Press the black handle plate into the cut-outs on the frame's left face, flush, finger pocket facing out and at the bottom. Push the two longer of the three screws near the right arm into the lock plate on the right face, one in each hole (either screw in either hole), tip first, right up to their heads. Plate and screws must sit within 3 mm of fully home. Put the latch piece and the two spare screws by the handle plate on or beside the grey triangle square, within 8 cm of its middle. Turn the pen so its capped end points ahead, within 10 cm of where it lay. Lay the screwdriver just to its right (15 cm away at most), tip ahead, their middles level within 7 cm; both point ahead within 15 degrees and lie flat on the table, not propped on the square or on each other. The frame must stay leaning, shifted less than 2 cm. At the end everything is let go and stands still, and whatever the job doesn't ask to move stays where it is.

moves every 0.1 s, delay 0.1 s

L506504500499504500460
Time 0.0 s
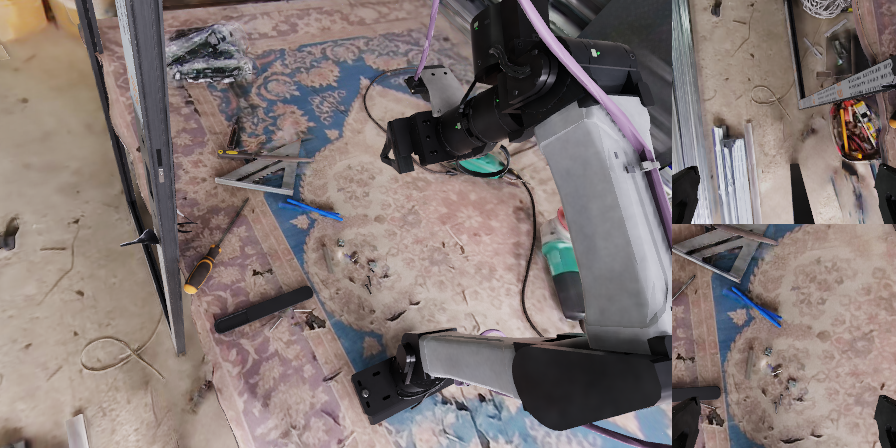C558 R548589335481588543592501539090 L414589278482588543593500537090

L513508500497508500460
L525514499495515501476
L534517498494521501495
L539519496493525502500
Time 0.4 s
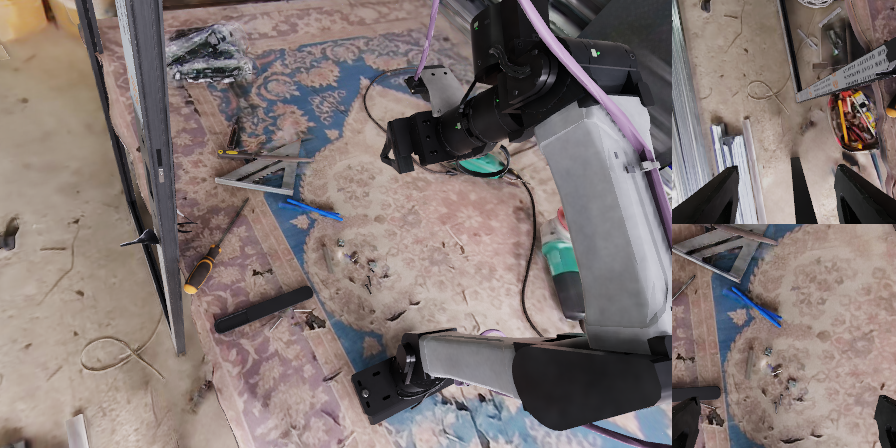C558 R548589335481588543592501539090 L418593278487590541596501529048

L539519495493526502500
L540520495492526502500
L539521494492526502500
L538521494492526502500
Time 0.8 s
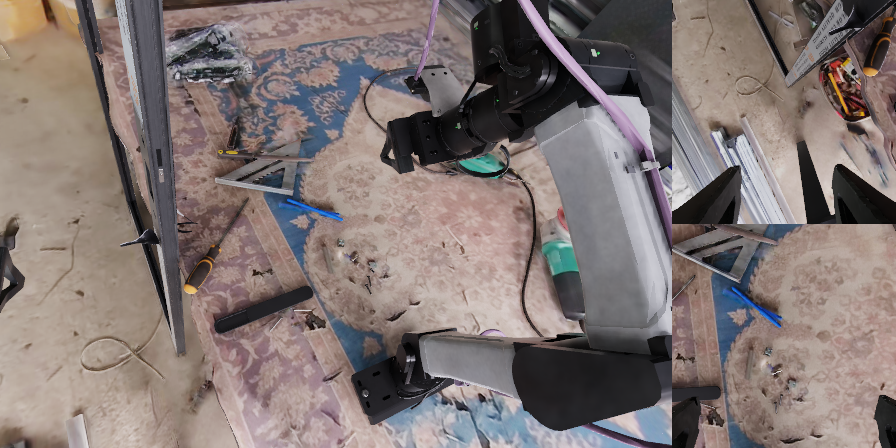C558 R548589335481588543592501539090 L431600278497593536600503502046

L538521493492526502500
L537520494492526502500
L537520494492526502500
L537521496491525503500
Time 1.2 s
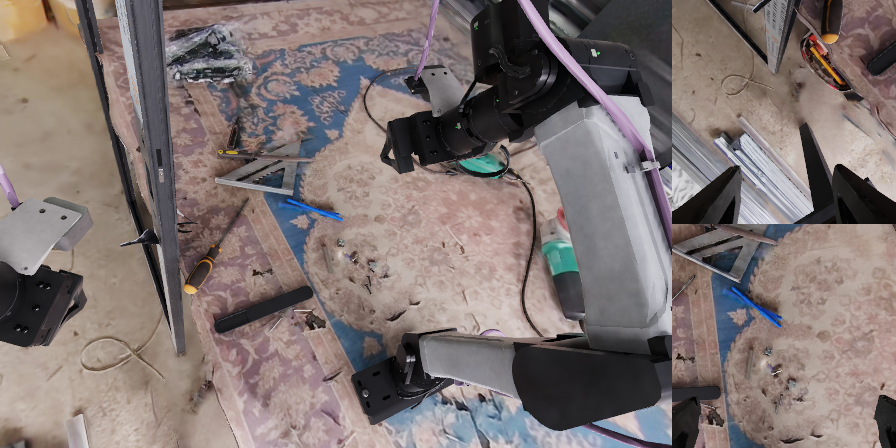C558 R548589335481588543592501539090 L444607277505596528596503474046

L537524498491524503500
L525518499493516502500
L523518501494514502500
L526518505495515503500
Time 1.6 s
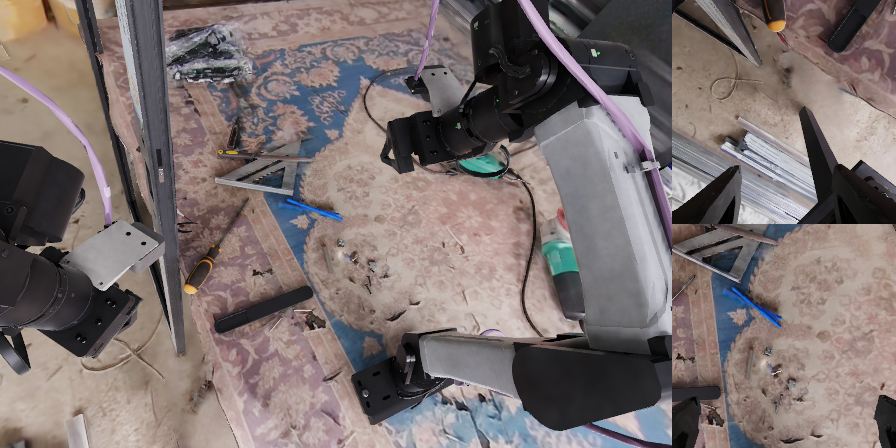C558 R548589335481588543592501539090 L456613277508598518588501452046

L526518505495514503500
L528521507494513504500
L529521509495512505500
L530521510495512505500
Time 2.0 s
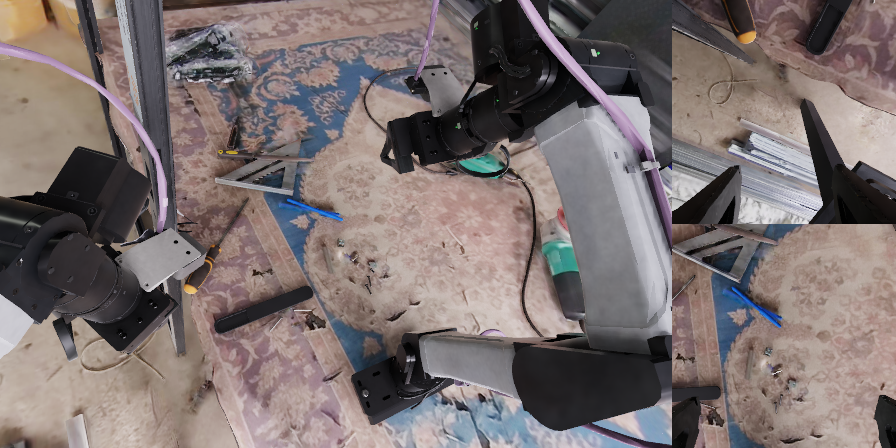C558 R548589335481588543592501539090 L465619279507599511579501438046

L531521513495510505500
L530519515495508505500
L533518518496508505500
L524510516499505504500
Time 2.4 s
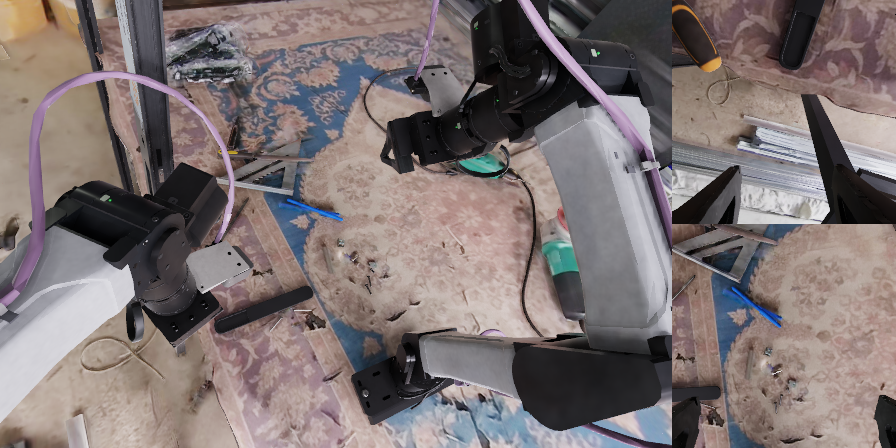C558 R548589335481588543592501539090 L475628282502600502569500428046

L524510516499505504500
L526511516498506505500
L533516518497508506500
L526514513497506505500
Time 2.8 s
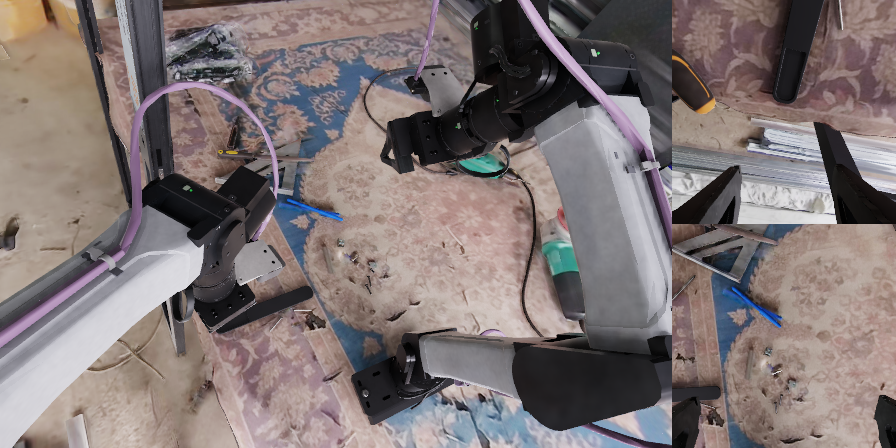C558 R548589335481588543592501539090 L484633287498600500563501422046

L524513513497506505500
L525513515497506505500
L530516517495508506500
L524515509495507506500
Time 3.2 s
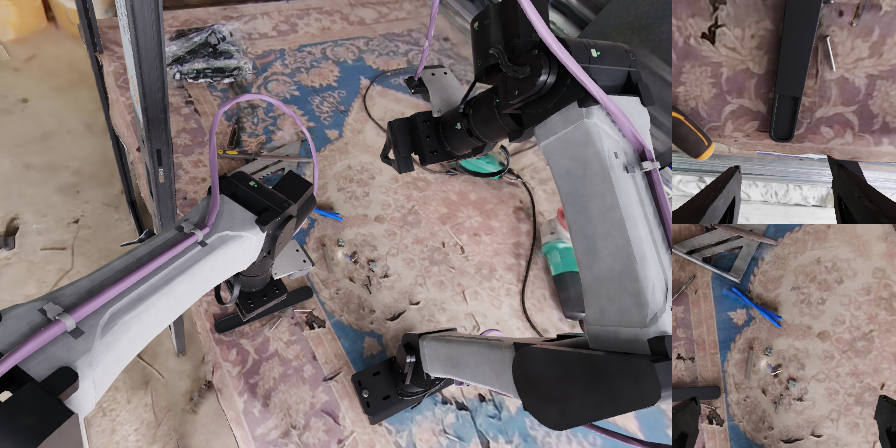C558 R548589335481588543592501539090 L494638293495600498556501417046

L522516506494507507500
L520516506494507507500
L522518508494508507500
L514515503494506506500
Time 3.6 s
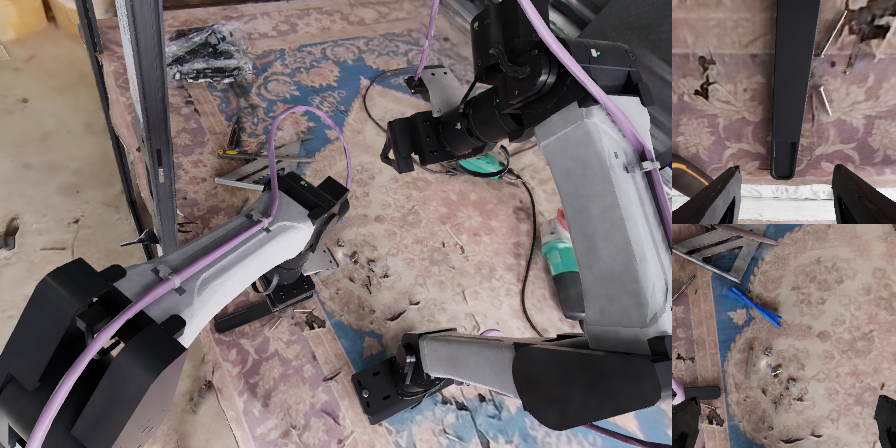C558 R548589335481588543592501539090 L504645298490599496550501413046

L505515497495505506500
L499514496496503505500
L499516496496503504500
L500517497497503503500
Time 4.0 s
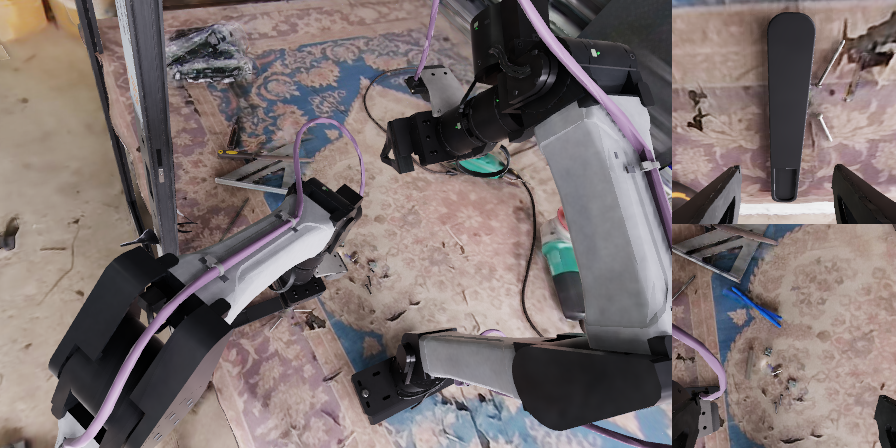C558 R548589335481588543592501539090 L507650299487599493547500412046

L501516497497503503500
L500515496497502503500
L498515495497502503500
L497515495497502503500
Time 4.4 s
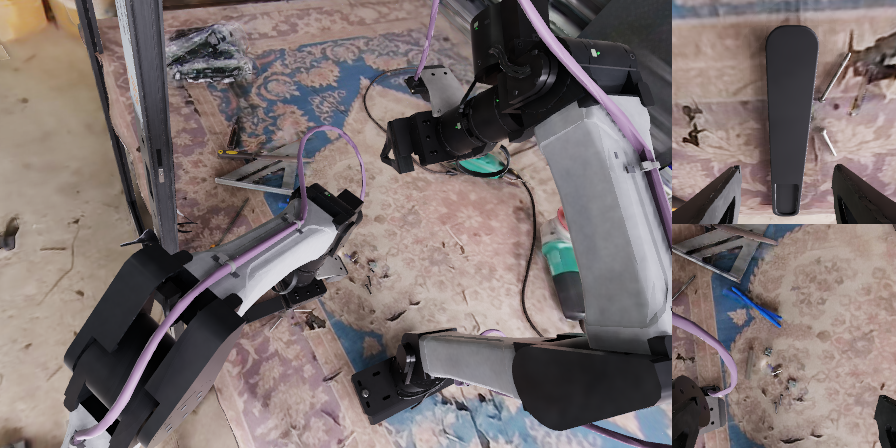C558 R548589335481588543592501539090 L508653300486599493546501411046

L496515494497502503500
L496515494497501503500
L496513493496501503500
L497509494496501503500
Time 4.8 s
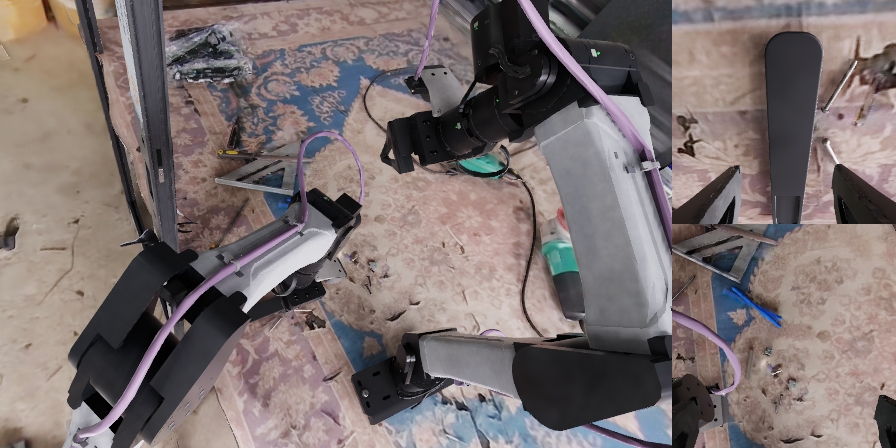C558 R548589335481588543592501539090 L508656300486599494546501411046

L496507494497501503500
L496506494497501503500
L497505494497501502500
L496505493497501503500
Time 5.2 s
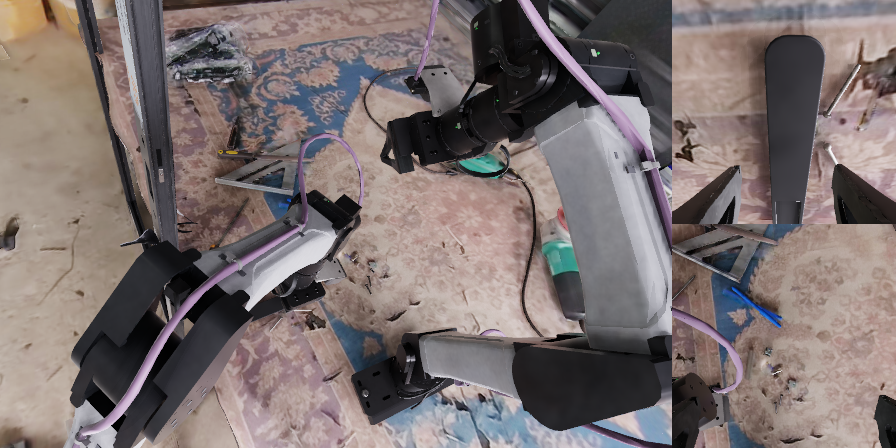C558 R548589335481588543592501539090 L508657300486599494546501411046

L496505493496501503500
L496505492496501503500
L496505492496501503500
L496505492496501503500
L496505492496501503500
L496505492496501503500
L496504493496501503500
L496503494497501502500
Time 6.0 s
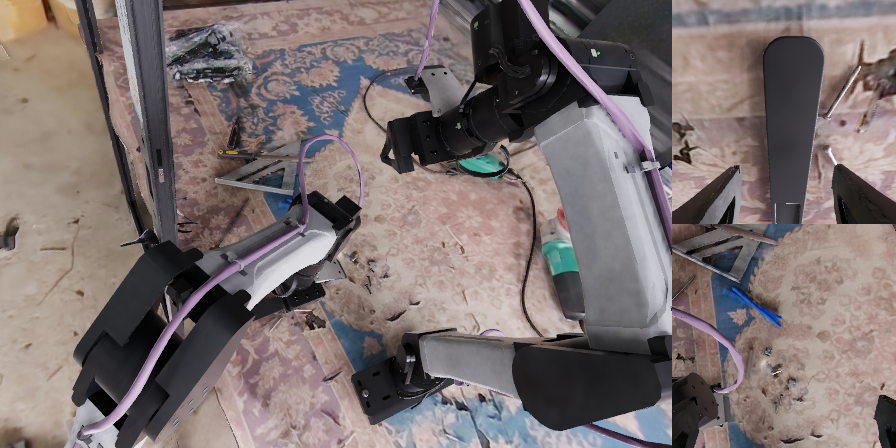C558 R548589335481588543592501539090 L508658299486599493546500411046

L497501496
L498499497
L498499497
L498499497
L498499497
L498499498
L498499498
L498499498
L498499498
L498499498
L498499498
L498503498
L499506499499501500500
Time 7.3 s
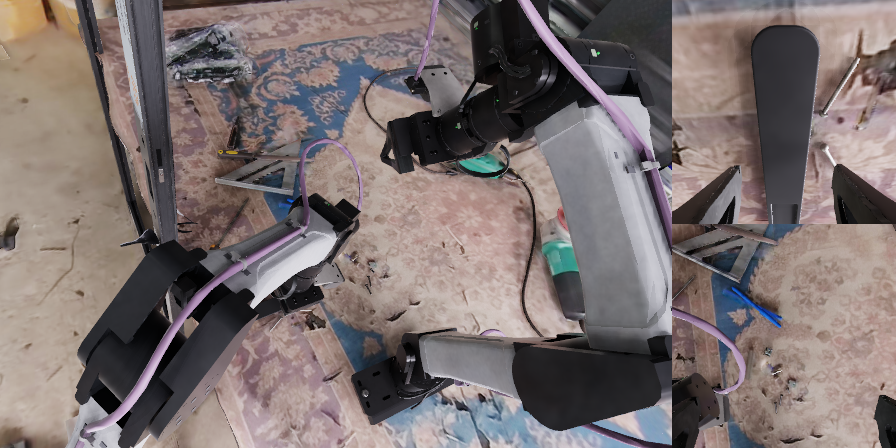C558 R548589335481588543592501539090 L507659298484598491545499411046

L499505501
L501507503
L501509503
L501511503
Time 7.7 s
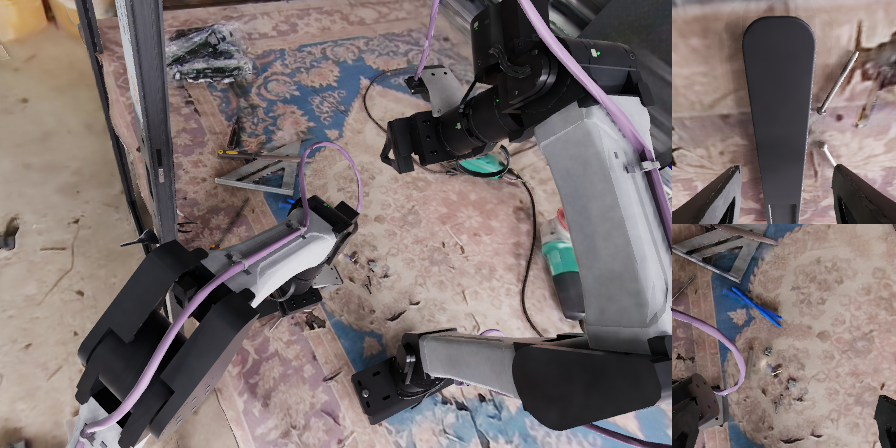C558 R548589335481588543592501539090 L507660298484598490544499410046

L501512503
L501512503
L502511504
L502508504
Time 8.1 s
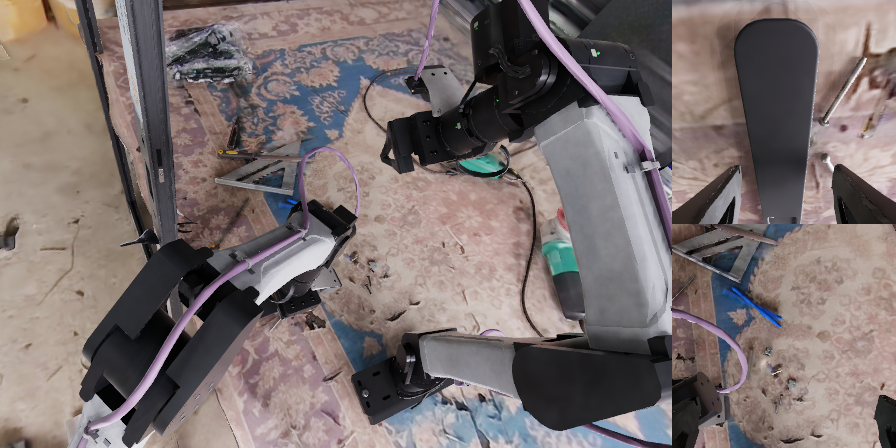C558 R548589335481588543592501539090 L507662297483598490544498410046

L502505504
L501503504
L501503503
L501502503
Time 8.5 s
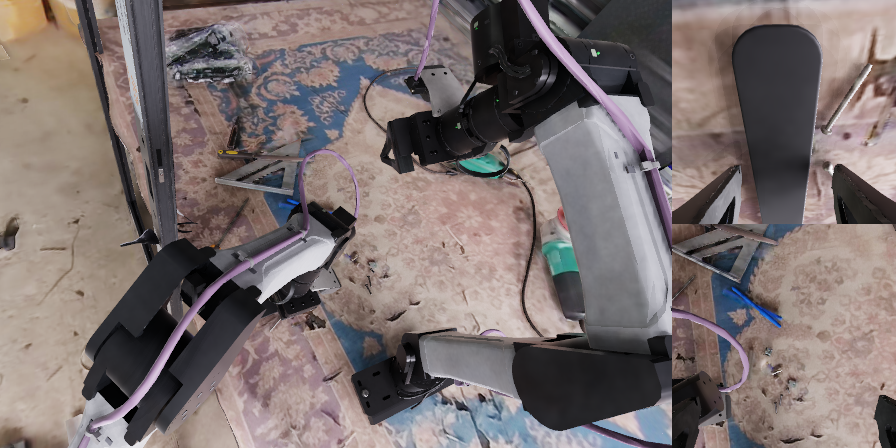C558 R548589335481588543592501539090 L507663298483598490544498410046

L501502503
L501502503
L501502503
L501502503
L501502503
L501502502
L500502501
L500501501501500500466
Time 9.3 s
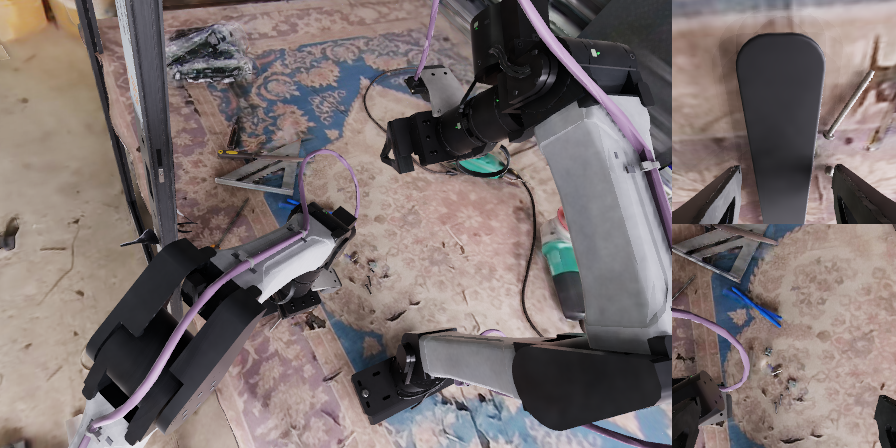C558 R548589335481588543592501539090 L507664298484598491544499410046

L500501500500500500466
L500501500500500500482
L500500500500500500484
L500501500500500500484
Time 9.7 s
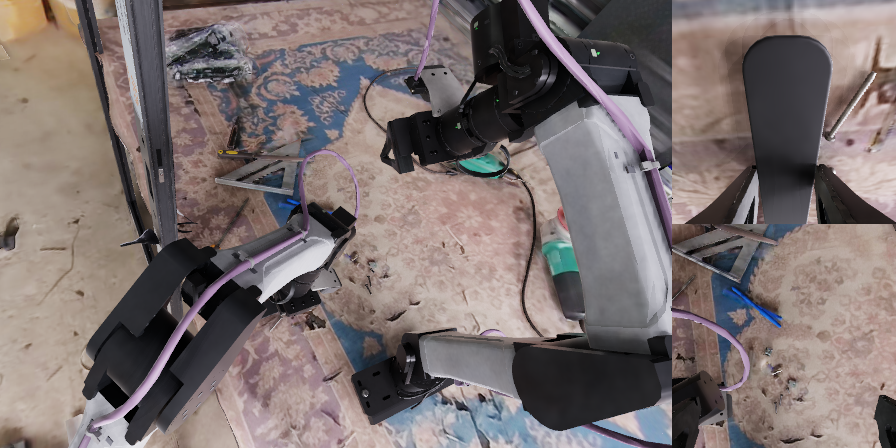C558 R548589335481588543592501539090 L507664298484598491544499410028

L500501500500500500484
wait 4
L500492500
L500483500
L497467500501500498490
L495452501502500496490
L489440503507500489490
L483432505511499482490
L476433505513499478490
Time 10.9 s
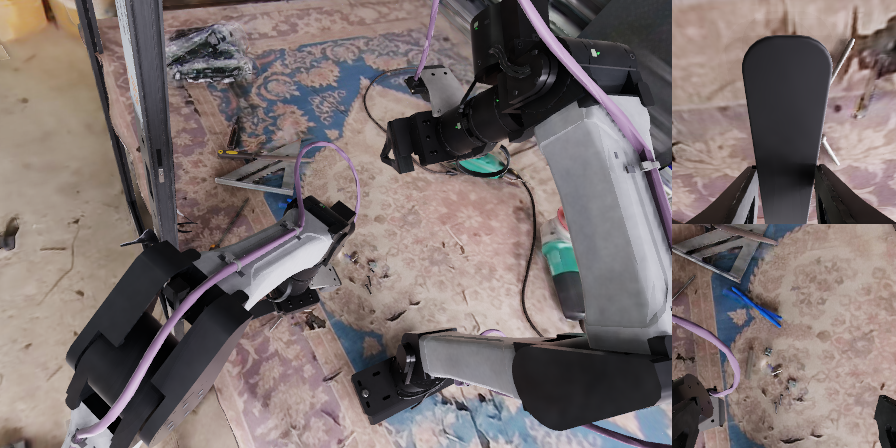C558 R548589335481588543592501539090 L505656297487599492543498410028

L476440506514499475490
L480447507515500474490
L482449507515501473490
L484448508516502472490
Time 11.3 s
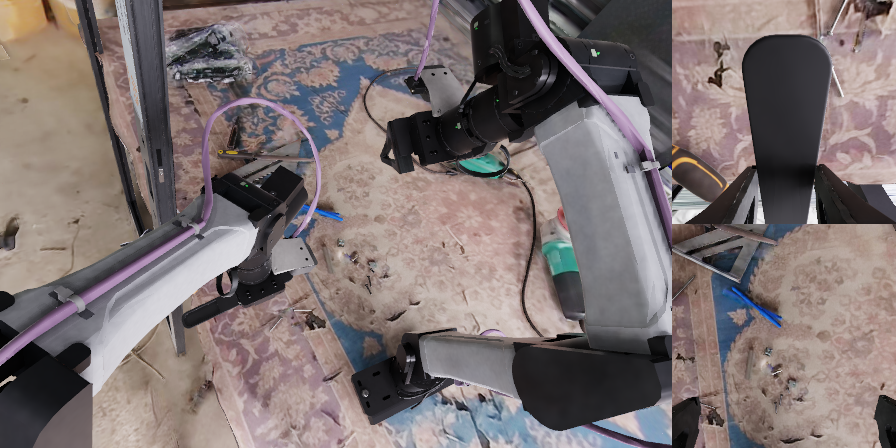C558 R548589335481588543592501539090 L494640297507600502547499412028

L484446507517502472490
L482447505517503471490
L481448503518504471490
L478450501518504471490
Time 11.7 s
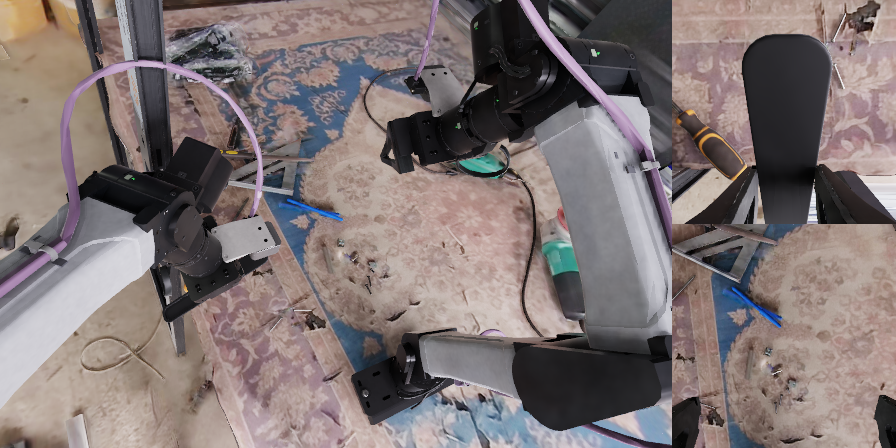C558 R548589335481588543592501539090 L484628297531594515550497413028

L477451499518505472490
L475451497519505472490
L474451494520506471490
L475454490519506472490
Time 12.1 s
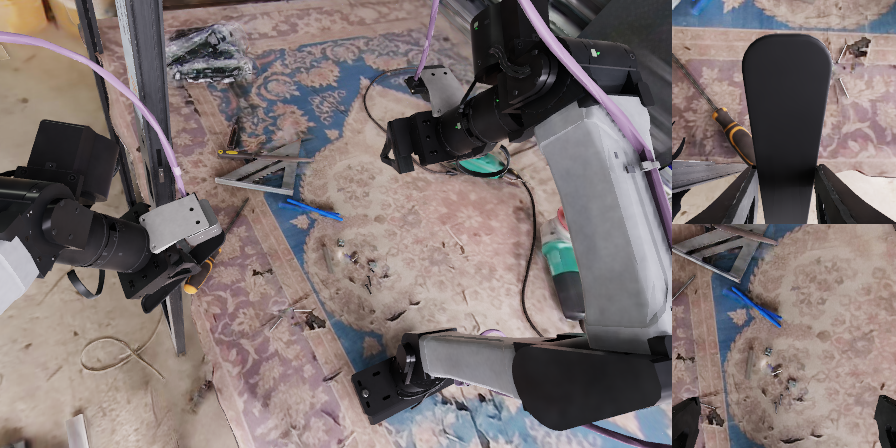C558 R548589335481589543592501539090 L471618298551581528552496415028

L478455488518507473490
L488461488516507478490
L488460491516507478490
L484459495517506478490
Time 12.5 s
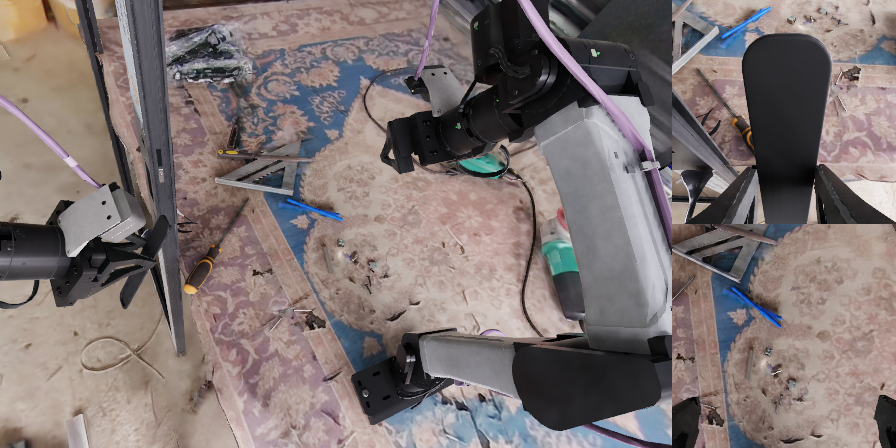C558 R548589335481589543592501539090 L460610295567565537552495415028

L481460507517504478490
L485462514517504480490
L496467511514504485490
L500471513512502488490
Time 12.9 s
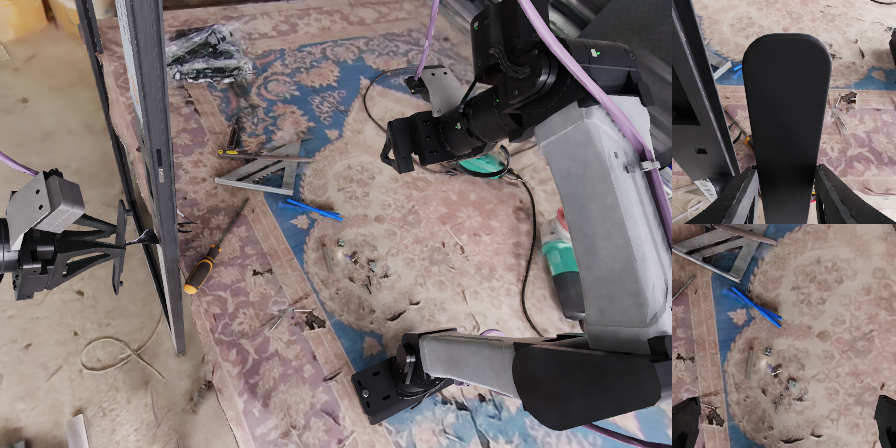C558 R548589335481589543592501539090 L453606298577549540549494413028

L501474515510501490490
L500476518509500491490
L500478518509500492490
L501479516508500493490
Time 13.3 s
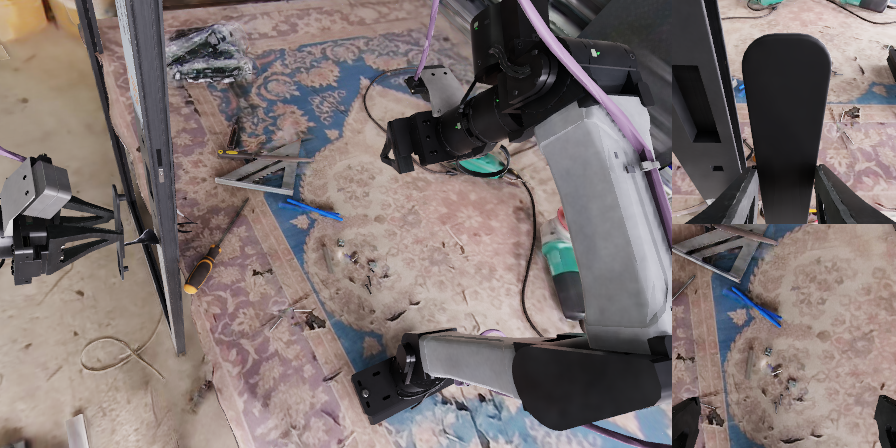C558 R548589335481589543592501539090 L452604302581543541548495412028

L500478515508499494490
L500479515508499494490
L500480514507499494490
L501480514506500494490
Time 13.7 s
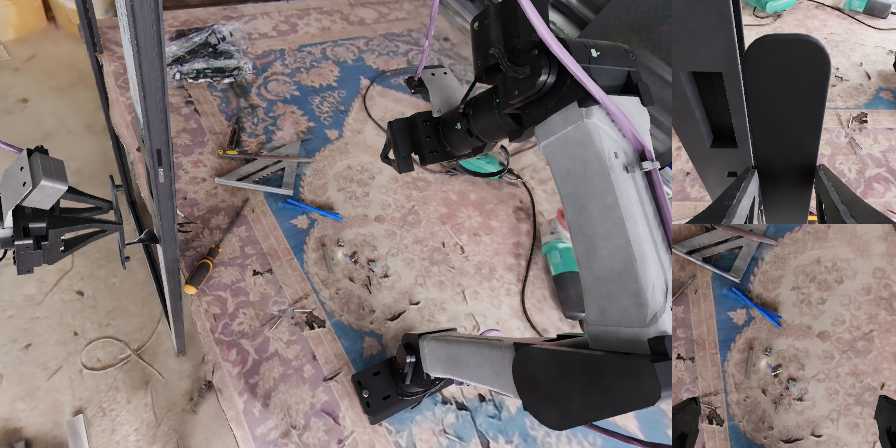C558 R548589335481589543592501539090 L451604305581540543548496412028

L502480513506500494490
L503479509506500494490
L503479506506500495490
L503480505505500495490
